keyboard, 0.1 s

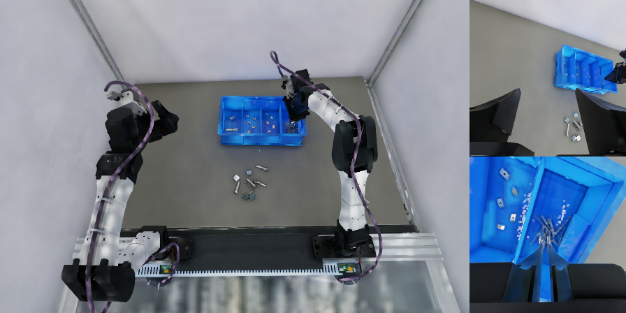R 198 878 637, -13 90 42, 95 0 31, 8. L -249 651 479, 13 37 92, 92 -39 3, 84. Camera 952, -4 88 47, 100 4 0

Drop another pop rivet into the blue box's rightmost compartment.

R> r1 z12
